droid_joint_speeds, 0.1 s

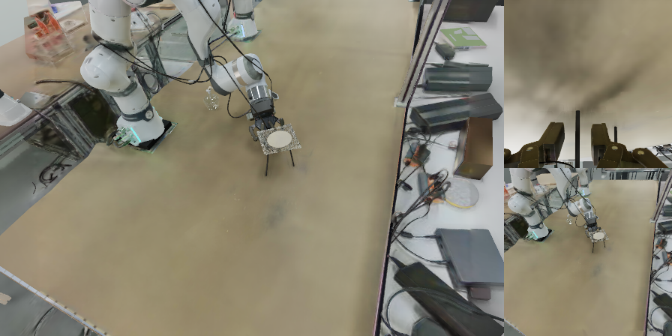R joints 16 30 7 -127 -88 127 -26, 564 60 29, 47 -63 -62, 81 58 4, 29. Camera 858 -592 752, -34 56 -75, 91 40 -11

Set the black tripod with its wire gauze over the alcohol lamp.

[-0.01, 0.00, 0.00, 0.01, 0.02, 0.00, -0.01, 1.00]
